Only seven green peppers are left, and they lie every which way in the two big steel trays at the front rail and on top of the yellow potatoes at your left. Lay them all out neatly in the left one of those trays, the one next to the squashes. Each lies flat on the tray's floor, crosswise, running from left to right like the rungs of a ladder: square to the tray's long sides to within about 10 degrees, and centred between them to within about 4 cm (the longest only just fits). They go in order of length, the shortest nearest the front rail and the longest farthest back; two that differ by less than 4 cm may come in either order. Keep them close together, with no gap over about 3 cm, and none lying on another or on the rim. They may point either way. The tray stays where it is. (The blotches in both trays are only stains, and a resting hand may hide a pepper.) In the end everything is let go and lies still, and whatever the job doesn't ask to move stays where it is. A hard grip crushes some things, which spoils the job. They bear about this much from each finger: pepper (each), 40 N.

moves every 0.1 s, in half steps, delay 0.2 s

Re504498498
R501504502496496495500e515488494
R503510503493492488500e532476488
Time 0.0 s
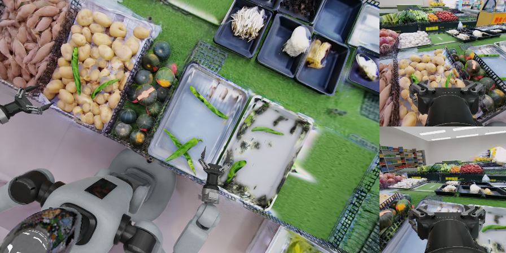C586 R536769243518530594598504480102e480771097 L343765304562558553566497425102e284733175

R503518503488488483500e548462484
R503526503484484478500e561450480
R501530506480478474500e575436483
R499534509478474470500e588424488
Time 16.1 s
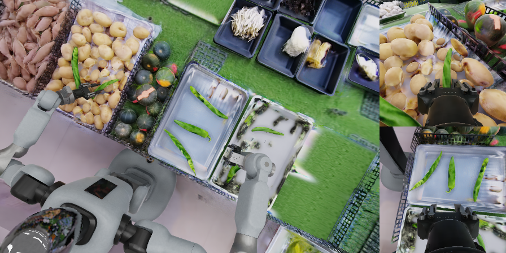C586 R548792235474595515535495594051e544690143 L377837328558571539550507414023e295767217

L500500500500500500479
L500500500500500500480e492488508
L500474500e482476510
L499446498500504500490
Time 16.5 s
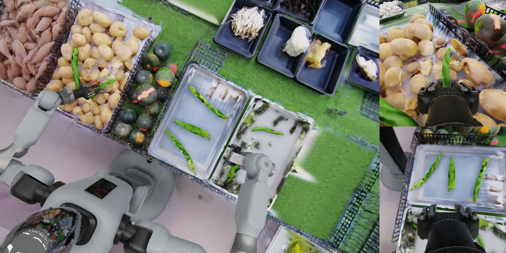C586 R548792235474595515535495594051e544690143 L377837328558571540550507414022e294766218

L517416493501510502490
L530408485500514504490
L552408473500522504490
L560414468501526506490e472434558
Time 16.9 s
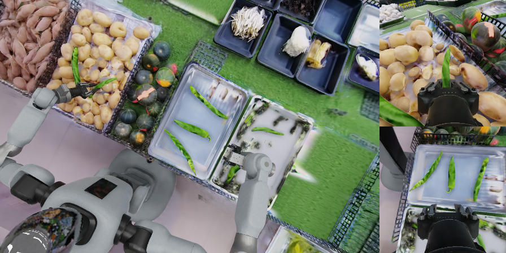C586 R548792235474595515535495594051e544690143 L379824326559573536546507411022e290759222

L566420465501528506490e476424567
L568426460499530509490
L568432456499528509490
L570430459501528508490
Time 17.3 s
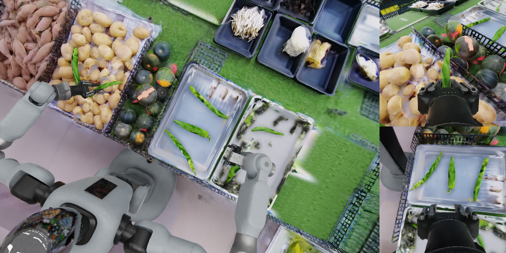C586 R548792235474595515535495594051e544690143 L391809319560576524528508404022e286747233

L563440460501526506490e499402574
L554448468501522506490e502392571
L525476483501512506490
L508494492
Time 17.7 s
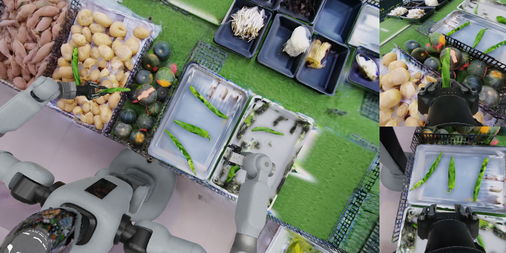C586 R548792235474595515535495594051e544690143 L404796312560579514510509401022e286734245

hold
hold
hold
hold
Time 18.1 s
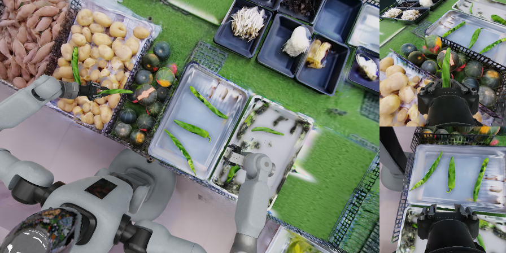C586 R548792235474595515535495594051e544690143 L405795311560579512508509401022e287729249

L502500499e499498498
L508504499498498496490e502508499
L518510497494496492490e504520498
L530518494491496489490e509536501
L543522493489494485490e515546504
L556522489487494484490e521556508
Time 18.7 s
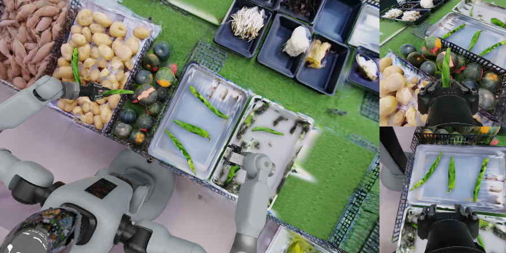C586 R548792235474595515535495594051e544690143 L408797310563577511511506401022e288733249

L573526482484496483490e530562515
L590524477483498481490e540566522
L608524467482500479490e550568526
L623520458482504479490e561568537
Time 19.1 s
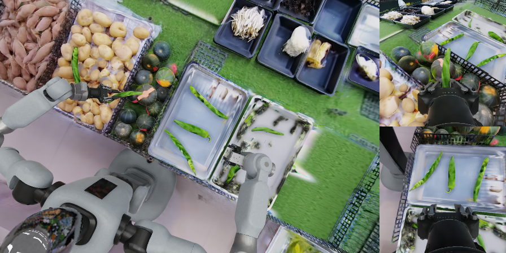C586 R548792235474595515535495594051e544690143 L422802307572570505514494401022e295744253

L638516445481508482490e576562546
L649508432482514484490e589556555
L656502418486518487490e600544561
L656500407490520491490e609530566
